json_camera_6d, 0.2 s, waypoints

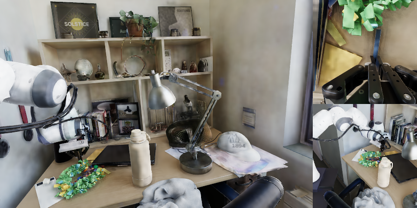R -466 334 928, 1 92 40, -94 14 -30, 8. Camera 489, -7 -98 -19
{"arm": {"position": [-0.466, 0.334, 0.928], "rotation": [0.332, 0.374, -0.866, -0.943, 0.139, -0.301], "gripper": 0.008}}

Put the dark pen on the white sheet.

{"arm": {"position": [-0.476, 0.272, 0.912], "rotation": [0.330, 0.352, -0.876, -0.944, 0.128, -0.305], "gripper": 0.000}}
